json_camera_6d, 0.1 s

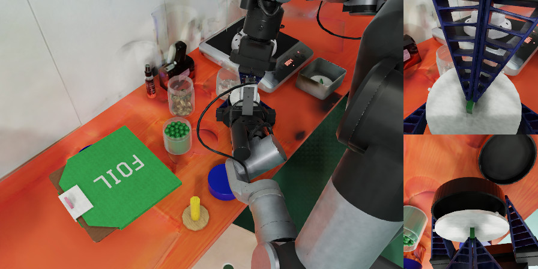R 122 -113 907, -15 81 56, 95 27 -14, 4. L 120 -94 944, 3 -58 81, 100 2 -2, 92. Camera 772, 0 -64 -77
{"right": {"position": [0.122, -0.113, 0.907], "rotation": [0.261, -0.517, 0.816, 0.954, 0.267, -0.136], "gripper": 0.004}, "left": {"position": [0.120, -0.094, 0.944], "rotation": [0.008, -0.815, -0.580, 1.000, 0.023, -0.019], "gripper": 0.092}}

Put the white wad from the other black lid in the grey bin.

{"right": {"position": [0.156, -0.133, 0.923], "rotation": [0.276, -0.491, 0.827, 0.948, 0.281, -0.150], "gripper": 0.000}, "left": {"position": [0.134, -0.060, 0.938], "rotation": [0.034, -0.852, -0.522, 0.996, 0.072, -0.052], "gripper": 0.074}}
